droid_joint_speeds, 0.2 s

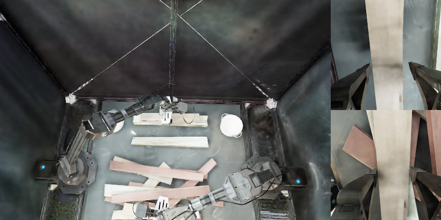R joints 22 36 -16 -10 58 34, -184 50 53, 3 24 -97, 99 -13 0, 49. L joints 36 37 -19 -8 63 38, 298 7 63, -1 -22 -97, -100 -1 1, 62. Camera -190 11 1251, 41 1 -91, 3 -100 0

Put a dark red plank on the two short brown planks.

[-0.12, -0.31, 0.09, 0.06, 0.24, -0.17, 0.41, -0.01, -0.42, 0.34, 0.01, 0.10, -0.02, 0.00]
